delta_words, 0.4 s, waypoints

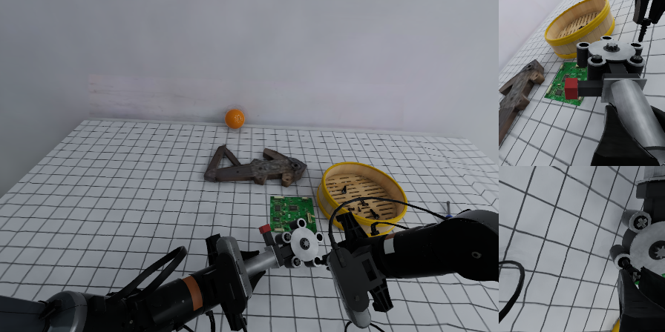R 166 404 187, -33 88 33, -30 -44 85, 11. L 28 419 186, 74 40 54, 35 45 -82, 29. Camera 512, 3 68 74, 100 -4 0

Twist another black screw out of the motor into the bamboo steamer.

R right 6 up 18 away 4 cw 2 close 11 L left 1 down 1 tipaway 0 close 29
